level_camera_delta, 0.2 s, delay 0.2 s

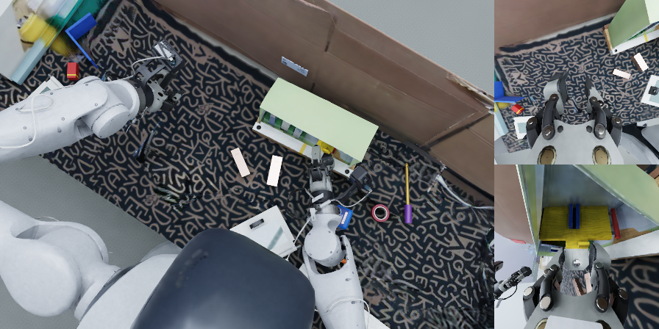R 181 1168 230, 0 24 97, 42 88 -22, 43. L -168 1055 358, 45 79 42, 68 0 -74, 28. Camera 1272, 0 99 17, 100 0 0

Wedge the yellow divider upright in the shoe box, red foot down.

R482504509511501524457 L500500500500500500501
